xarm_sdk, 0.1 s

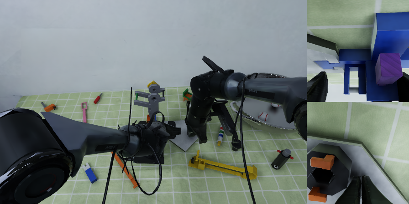R 382 -82 29, 8 9 -99, -98 -15 -9, 0. L 405 31 36, 72 -3 -70, 5 100 2, 63. Camera 13 14 547, 71 4 -70, 0 -100 -7
right.set_servo_cartesian([382.1, -81.8, 28.6, -174.7, 4.6, -81.1])
right.set_gripper_position(0)
left.set_servo_cartesian([405.1, 31.1, 35.5, 178.7, 45.8, 176.2])
left.set_gripper_position(537)

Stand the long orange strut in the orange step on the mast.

right.set_servo_cartesian([382.1, -81.9, 28.4, -174.8, 4.6, -81.1])
left.set_servo_cartesian([408.0, 34.0, 34.6, 179.7, 45.8, 178.1])
left.set_gripper_position(566)
